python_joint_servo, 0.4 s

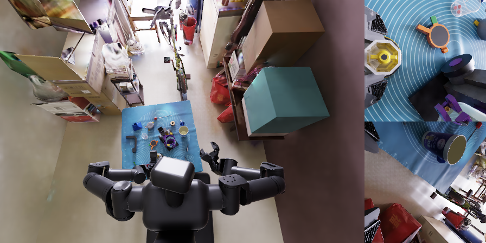R joints -33 -73 97 -127 -36 10 -53, 325 -221 134, 82 17 -54, 47 -75 47, 82. L joints 142 122 71 -121 82 -15 63, 244 175 43, 50 -1 -87, -1 -100 0, 40. Camera 74 -34 1341, 35 0 -94, -2 -100 -1
right.servo_j([-0.573, -1.274, 1.697, -2.212, -0.632, 0.167, -0.925])
right.gripper.move(0.082)
left.servo_j([2.479, 2.122, 1.238, -2.114, 1.429, -0.263, 1.101])
left.gripper.move(0.040)

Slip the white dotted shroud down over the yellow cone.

left.servo_j([2.481, 2.124, 1.238, -2.113, 1.429, -0.269, 1.104])
left.gripper.move(0.053)
